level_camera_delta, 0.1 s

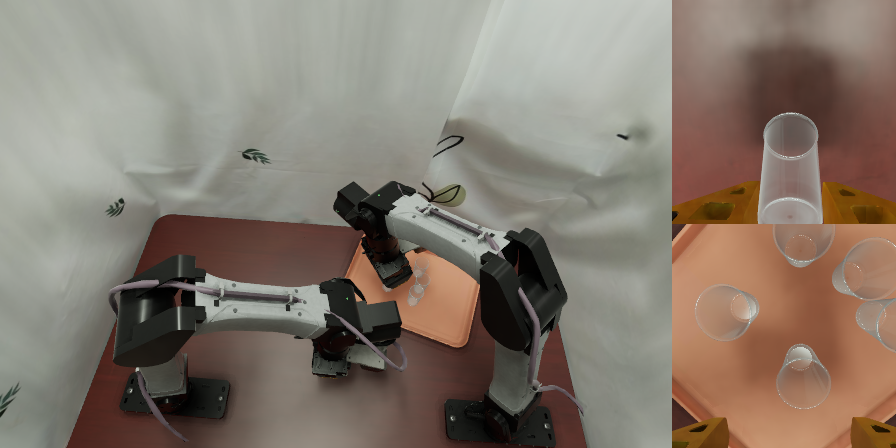R 124 769 404, 20 97 11, 45 1 -89, 53. L 4 801 220, -4 100 1, -8 1 -100, 25. Camera 871, 1 83 55, 100 -2 0

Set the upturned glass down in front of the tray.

R507515496498502495499 L500500500500500500498
